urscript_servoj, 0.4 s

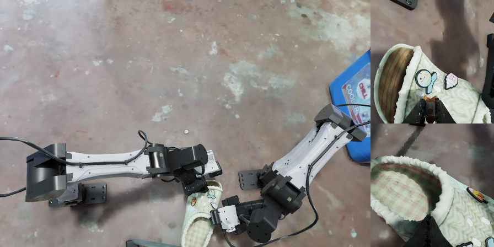R joints 134 49 27 -24 27 24, -118 -115 110, -9 76 -65, 99 14 3, 0. L joints -83 101 70 -22 27 -20, -26 -97 114, -39 -57 -72, -83 -13 55, 11. Camera -81 5 883, 35 -7 -93, -9 -100 4
servoj([2.3425, 0.8595, 0.4668, -0.4195, 0.4776, 0.4196]) # right
rq_move(255) # right
servoj([-1.4521, 1.7663, 1.2141, -0.3917, 0.4697, -0.3570]) # left
rq_move(224) # left

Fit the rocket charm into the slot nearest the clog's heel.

servoj([2.3392, 0.8599, 0.4699, -0.4192, 0.4558, 0.4129]) # right
servoj([-1.4698, 1.7735, 1.2144, -0.3600, 0.5119, -0.3538]) # left
rq_move(255) # left
